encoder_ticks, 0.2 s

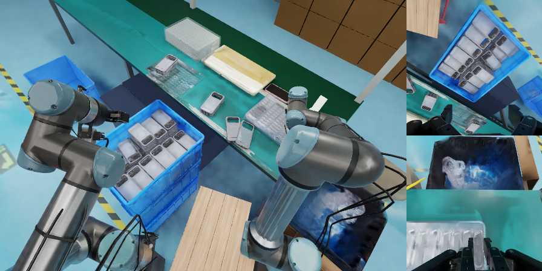R joints 72 -68 103 -117 -108 -64, 531 -427 65, -24 -25 -94, -73 68 0, 20. L joints 71 -127 112 -103 -82 -16, 373 356 420, 48 -2 -88, 2 100 -1, 88. Camera -82 48 1039, 55 0 -84, 3 -100 3
2866,1280,3220,719,819,1322,20,2859,606,3319,877,1111,1870,88

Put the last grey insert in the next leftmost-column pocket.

2867,1286,3220,713,819,1324,20,2859,606,3319,877,1111,1870,88
